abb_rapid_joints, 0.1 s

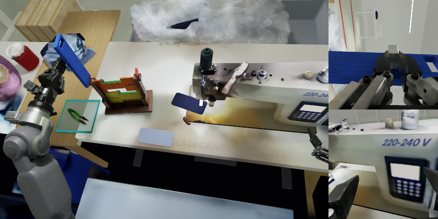R joints -98 65 72 134 39 -33 -24, 421 -338 220, 93 24 -27, 25 -97 -1, 88. L joints 51 -59 -60 -108 -130 19 -41, 598 462 354, 100 -7 0, 0 -2 100, 12. Camera 154 -2 870, 44 18 -88, 8 -98 -16
T_ROB_R: MoveAbsJ [-97.9,64.7,72.4,133.7,38.8,-33.1,-24.0], vmax, fine, tool0;
T_ROB_R: g_MoveTo 88.2;
T_ROB_L: MoveAbsJ [51.2,-59.0,-59.6,-108.1,-130.3,18.8,-41.0], vmax, fine, tool0;
T_ROB_L: g_MoveTo 12.3;

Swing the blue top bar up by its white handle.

T_ROB_L: MoveAbsJ [50.5,-59.9,-61.4,-106.2,-134.0,18.0,-41.9], vmax, fine, tool0;
T_ROB_L: g_MoveTo 0.0;
